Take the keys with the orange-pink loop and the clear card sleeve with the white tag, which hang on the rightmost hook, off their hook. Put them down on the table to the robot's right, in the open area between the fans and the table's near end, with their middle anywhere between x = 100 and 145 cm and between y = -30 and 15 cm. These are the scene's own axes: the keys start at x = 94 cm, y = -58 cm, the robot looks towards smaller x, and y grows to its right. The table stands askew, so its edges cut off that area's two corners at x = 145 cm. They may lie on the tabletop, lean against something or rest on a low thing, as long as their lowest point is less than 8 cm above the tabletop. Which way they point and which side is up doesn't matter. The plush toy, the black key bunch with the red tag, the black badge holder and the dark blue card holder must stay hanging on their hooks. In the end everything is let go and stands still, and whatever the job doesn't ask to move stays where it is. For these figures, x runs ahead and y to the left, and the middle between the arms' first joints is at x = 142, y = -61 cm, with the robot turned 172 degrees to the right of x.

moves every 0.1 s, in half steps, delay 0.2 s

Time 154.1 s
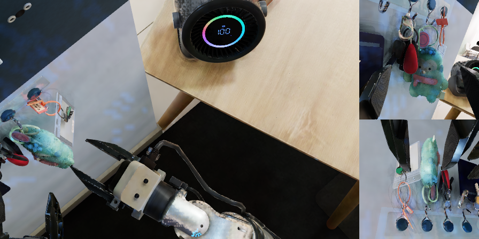C580 R468677269415506552552503585037e529705235 L446688256501471596597476492080e478708180

R500508527494512487500
R497500521496508490500
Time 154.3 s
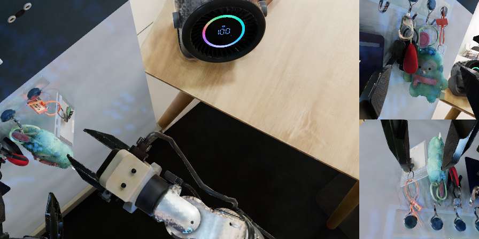C580 R467676272418513556557502582037e525701237 L446688256501471596597476492080e478708180

R499498517496508493500
R498496515496506493500
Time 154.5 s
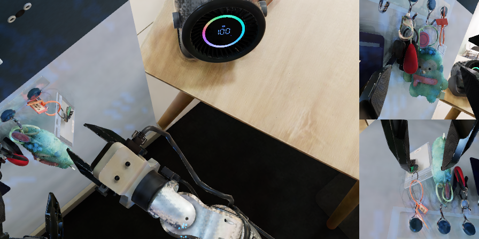C580 R467676274420517558559501581037e523699237 L446688256501471596597476492080e478708180

R498496518498508491500
R496496514499506493500
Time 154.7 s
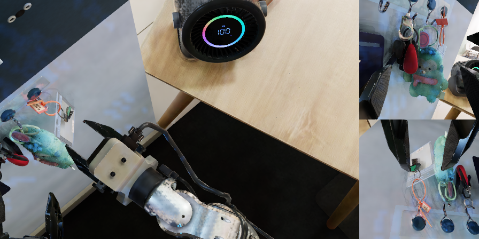C580 R467676275422519559560501580037e522698238 L446688256501471596597476492080e478708180

R499500511499504496500
R501500507
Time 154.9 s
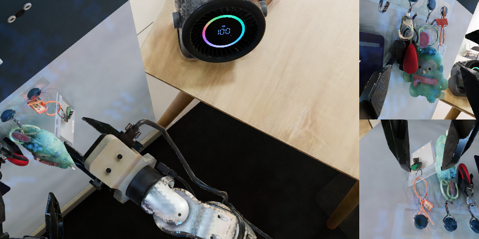C580 R466676276423521560561500579037e521697238 L446688256501471596597476492080e478708180

R501498504
R501498504
